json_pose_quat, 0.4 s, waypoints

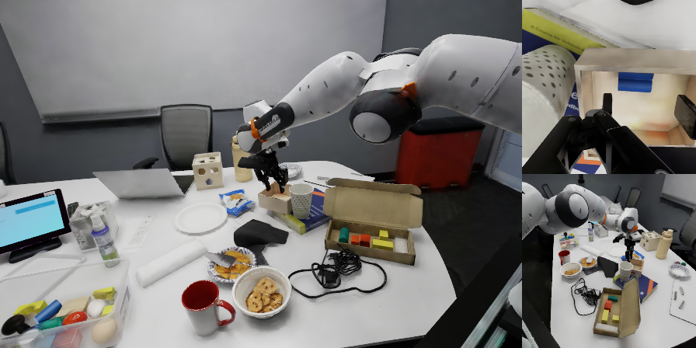R 760 59 123, -4 -17 -99, 93 35 -10, 61. Camera 12 591 615, 77 -49 -42, -56 -82 -8
{"arm": {"position": [0.760, 0.059, 0.123], "rotation": [0.030, 0.565, 0.821, -0.081], "gripper": 0.061}}

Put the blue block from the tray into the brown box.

{"arm": {"position": [0.762, 0.059, 0.071], "rotation": [0.028, 0.565, 0.820, -0.084]}}
